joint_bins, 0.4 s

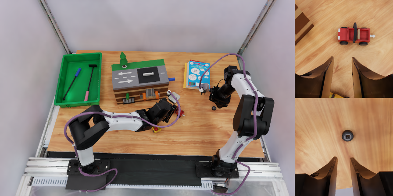R joints -8 104 77 -62 -12 -83, 324 -355 72, 4 20 -98, 96 -27 -1, 23. L joints -60 103 57 13 -19 -9, 276 -81 85, 67 -53 -52, -63 -77 -3, 27. Camera -164 19 960, 51 1 -86, 2 -100 0

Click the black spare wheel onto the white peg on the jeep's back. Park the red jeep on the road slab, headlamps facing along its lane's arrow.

128 127 127 127 128 129 61 127 134 131 133 129 129 80
